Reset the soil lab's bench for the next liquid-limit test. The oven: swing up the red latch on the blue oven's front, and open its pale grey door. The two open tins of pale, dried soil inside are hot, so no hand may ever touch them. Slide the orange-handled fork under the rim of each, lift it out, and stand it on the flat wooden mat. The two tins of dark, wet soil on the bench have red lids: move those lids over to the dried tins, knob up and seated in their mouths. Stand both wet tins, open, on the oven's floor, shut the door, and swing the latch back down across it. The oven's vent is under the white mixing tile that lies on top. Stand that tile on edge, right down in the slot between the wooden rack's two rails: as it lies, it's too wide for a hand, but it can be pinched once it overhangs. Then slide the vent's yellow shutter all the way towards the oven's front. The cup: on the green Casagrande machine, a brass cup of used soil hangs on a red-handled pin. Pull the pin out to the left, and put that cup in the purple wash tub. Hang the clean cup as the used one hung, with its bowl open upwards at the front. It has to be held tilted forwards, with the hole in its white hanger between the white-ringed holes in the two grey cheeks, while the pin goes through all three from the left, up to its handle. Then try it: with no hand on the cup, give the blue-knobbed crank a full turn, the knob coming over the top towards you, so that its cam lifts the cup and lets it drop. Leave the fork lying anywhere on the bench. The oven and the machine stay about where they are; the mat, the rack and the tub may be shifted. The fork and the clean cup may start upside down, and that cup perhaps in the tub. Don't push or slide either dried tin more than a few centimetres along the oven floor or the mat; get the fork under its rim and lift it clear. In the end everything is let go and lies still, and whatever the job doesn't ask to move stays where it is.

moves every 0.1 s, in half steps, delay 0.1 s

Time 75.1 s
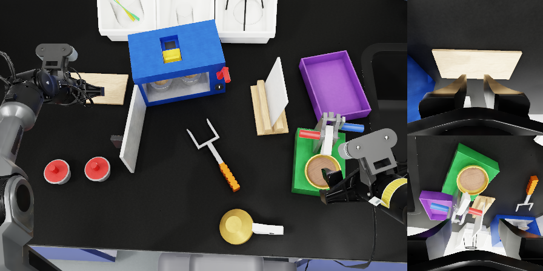C565 R555663308481579559405500470069 L418685368503587549400500505022

L603380405512492499500
L619418406506488499500
L633446406504486502500
L642470409502482504500
L642478411502480504500
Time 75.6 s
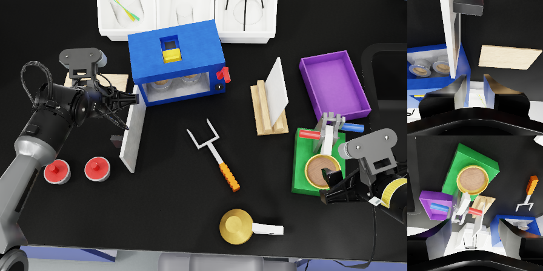C565 R555663308481579559405500470069 L444669351501585553400502499022

L636488416502476504500
L630494418502472502500
L622518431500466500500
L617542440496462496500
L609564447493458495500
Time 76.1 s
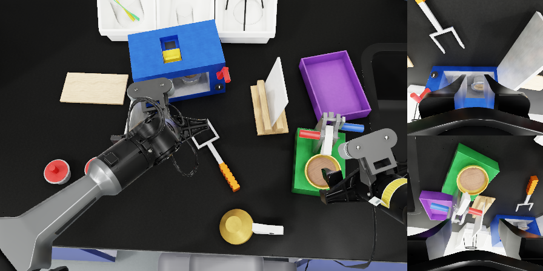C565 R555663308481579559405500470069 L476673333495587548402504483022

L607574449493458493500
L596566454493460493500
L586558459495462492500
L559532470498472496500
L534512478500478500500
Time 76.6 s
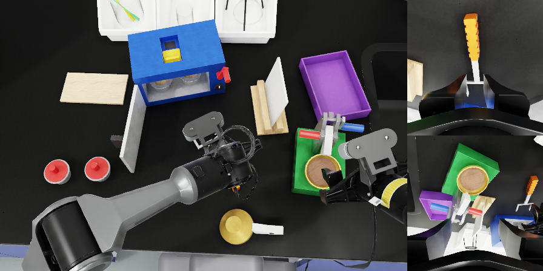C565 R555663308481579559405500470069 L501692323492592538410510458022

L505490491502488504500
L490476499505492506500
L480470502507496507500
L478468502507498509500
L478468502507498509500
